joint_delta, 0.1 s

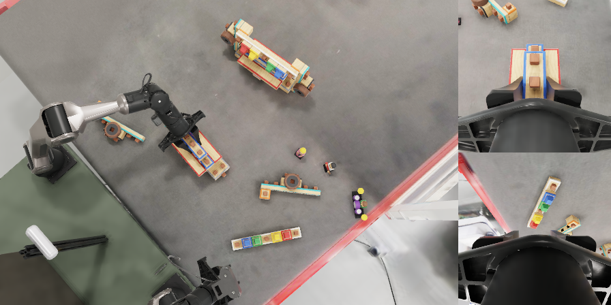R joints -12 45 -43 -1 57 2, 198 -348 212, 55 -11 -83, 22 97 2, 43. L joints -21 119 -91 -45 62 -91, 371 8 124, -2 -65 -76, -100 3 1, 31. Camera 304 -226 1498, 10 10 -99, 74 -68 0

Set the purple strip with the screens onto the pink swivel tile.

R500500500500500500501 L490504486513506484486
